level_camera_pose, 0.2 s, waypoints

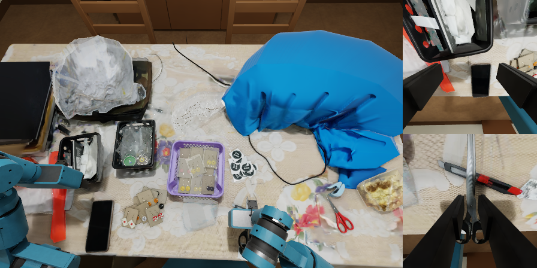R 131 715 8, 0 100 -1, 100 0 -6, 18. L -414 625 111, 0 100 1, 100 0 -2, 72. Camera 766, -3 92 40, 100 3 0
R533679252500600499600500494018 L396656278500600501600500498072

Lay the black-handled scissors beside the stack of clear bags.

R520681255500600499599500488000
